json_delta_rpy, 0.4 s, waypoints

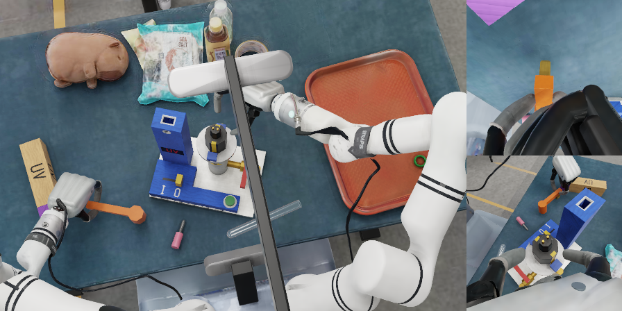R 400 -41 283, -24 66 -71, 94 35 1, 48, tips 0 89 132, -12 131 153, -14 79 83, -30 81 74, -49 81 77. L 339 293 67, -18 -43 -88, 92 -39 0, 17, tips 3 94 119, 26 112 142, 27 71 84, 38 79 72, 51 86 60. Camera -53 46 1417, 31 -7 -95, -22 -98 0

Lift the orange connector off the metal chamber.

{"right": {"position": {"x": 0.1, "y": -0.1, "z": 0.0}, "rotation": {"roll": 0.0, "pitch": -0.1, "yaw": 0.0}, "grip": 0.44, "thumb": {"thumb_x": 0.0, "thumb_y": -0.1, "thumb_z": 0.1}, "index": {"index_x": 0.0, "index_y": 0.1, "index_z": 0.0}}, "left": {"position": {"x": -0.6, "y": 2.1, "z": -14.6}, "rotation": {"roll": -0.1, "pitch": 0.0, "yaw": 0.2}, "grip": 0.00, "thumb": {"thumb_x": 0.0, "thumb_y": 0.0, "thumb_z": 0.1}, "index": {"index_x": 0.0, "index_y": -0.1, "index_z": 0.0}}}
